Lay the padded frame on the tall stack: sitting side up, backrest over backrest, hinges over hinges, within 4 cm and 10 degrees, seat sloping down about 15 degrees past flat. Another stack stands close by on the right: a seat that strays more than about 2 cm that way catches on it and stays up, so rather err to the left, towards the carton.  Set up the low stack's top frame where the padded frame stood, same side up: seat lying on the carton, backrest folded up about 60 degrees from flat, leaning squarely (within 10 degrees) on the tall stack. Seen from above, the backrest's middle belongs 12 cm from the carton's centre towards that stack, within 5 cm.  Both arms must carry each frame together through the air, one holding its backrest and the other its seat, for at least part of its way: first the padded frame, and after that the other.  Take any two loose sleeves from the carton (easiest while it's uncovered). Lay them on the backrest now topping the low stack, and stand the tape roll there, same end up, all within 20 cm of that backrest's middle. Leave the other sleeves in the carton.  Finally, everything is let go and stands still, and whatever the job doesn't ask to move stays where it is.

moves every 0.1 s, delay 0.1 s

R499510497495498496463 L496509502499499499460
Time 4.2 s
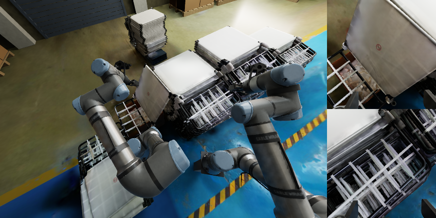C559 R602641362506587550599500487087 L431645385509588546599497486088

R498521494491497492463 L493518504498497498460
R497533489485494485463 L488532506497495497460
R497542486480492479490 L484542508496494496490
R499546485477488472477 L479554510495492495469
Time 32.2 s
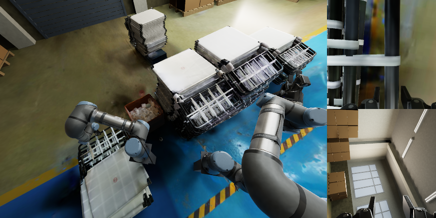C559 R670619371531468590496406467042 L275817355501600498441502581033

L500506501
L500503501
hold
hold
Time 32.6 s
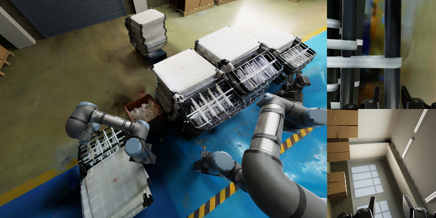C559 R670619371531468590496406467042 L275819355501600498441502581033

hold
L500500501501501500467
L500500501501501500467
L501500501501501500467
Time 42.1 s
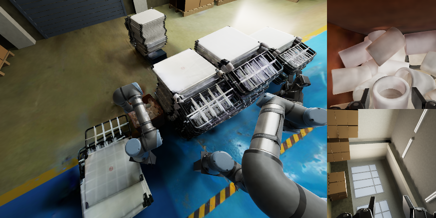C559 R670619371531468590496406467042 L378827439472596494582527550061

hold
hold
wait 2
L500500500500500499460
L500500500500500499460
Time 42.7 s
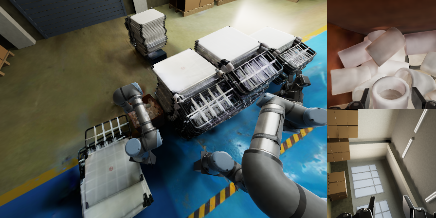C559 R670619371531468590496406467042 L378828439472596494582527550061

L500500500500500499460
hold
L500500500500500500460
L500500500500500500460
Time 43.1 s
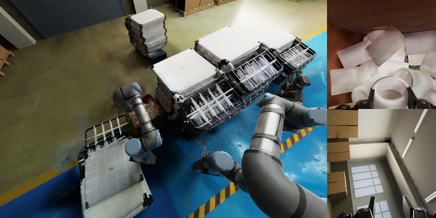C559 R670619371531468590496406467042 L378828439473596494582527550045

L500499500500500500460
L500499500500500500460
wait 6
L500492500
L500485500
L500472500
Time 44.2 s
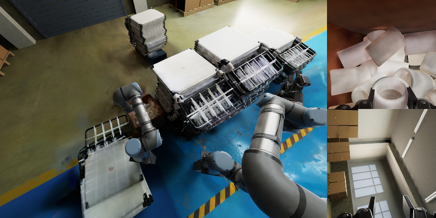C559 R670619371531468590496406467042 L378827439473596494582526550045

L500460500
L499445500
L499433501
L498418498
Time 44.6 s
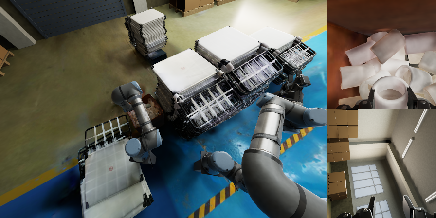C559 R670619371531468590496406467042 L378817439473596494582526550045

L498406496500499500490
L492402480500493499490
L487400465500488499490
L478417441501481497490
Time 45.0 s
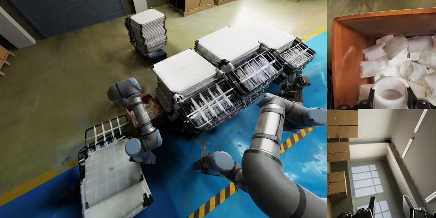C559 R670619371531468590496406467042 L377795436473596493581526552045

L471435422502475497490
L465457406502470496490
L462474397502467495490
L460486392503465495490
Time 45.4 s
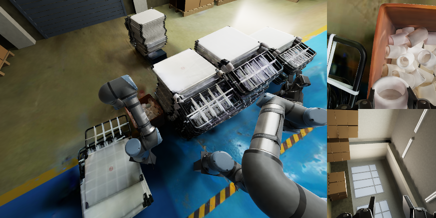C559 R670619371531468590496406467042 L370781417478597489569523569045

L459493390503464495490
L459496389503463495490
L460497388503463495490
L461498388503463495490
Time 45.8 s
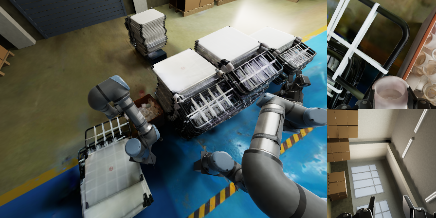C559 R670619371531468590496406467042 L360779390487598486546519587045

L462498387503462495490
L464498387504462495490
L465498386504461496490
L468499386504460496490
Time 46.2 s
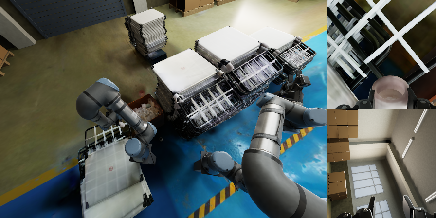C559 R670619371531468590496406467042 L351779363496599485517515597045

L469499385504460496490
L471499385505459496490
L473499385505458496490
L475499384506458497490
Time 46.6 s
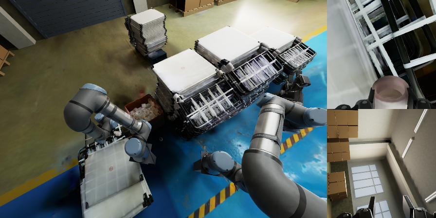C559 R670619371531468590496406467042 L343779335504599489484512598045

L476499384506457497490
L479499383506457497490
L480499383506456497490
L484499382506456497490
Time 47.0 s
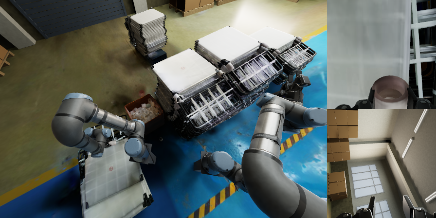C559 R670619371531468590496406467042 L338779311508600495455508589045

L487499382507455498490
L490498381507456499490
L493498380507456499490
L497499380507456499490
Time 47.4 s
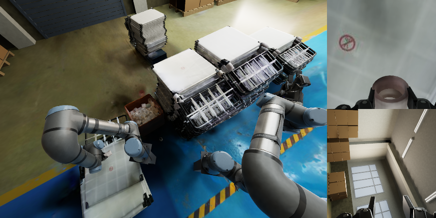C559 R670619371531468590496406467042 L335779279511599506423505564045

L501499380507456499490
L506500380507456500490
L509500380507457500490
L514500381506457501490
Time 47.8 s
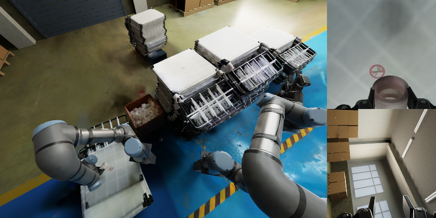C559 R670619371531468590496406467042 L335779254508599514407503536045

L517500381506458501490
L521499382506458501490
L523499382506458502490
L525500382506458502490
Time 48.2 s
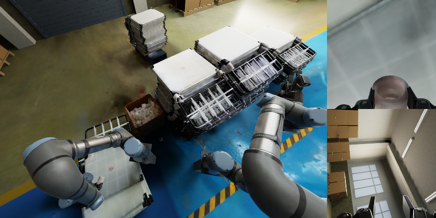C559 R670619371531468590496406467042 L338779225501598520400501501045

L526500382506459502490
L525510389506461502490
L524519397506464502490
L519536421505472501490
